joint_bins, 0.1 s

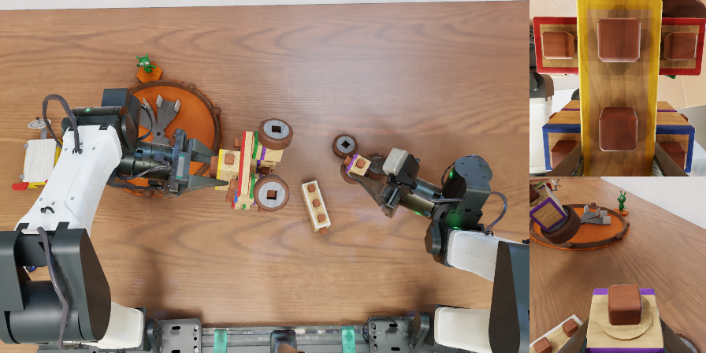R joints -7 88 15 46 -63 -29, 293 -142 130, 53 82 -20, 84 -53 10, 31. L joints -1 96 65 -69 68 -74, 265 102 200, -4 -92 -38, 99 -8 10, 31. Camera 23 33 887, 32 0 -95, -1 -100 0

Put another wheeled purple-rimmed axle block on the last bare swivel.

146 137 127 142 126 130 0 128 128 128 128 128 128 0
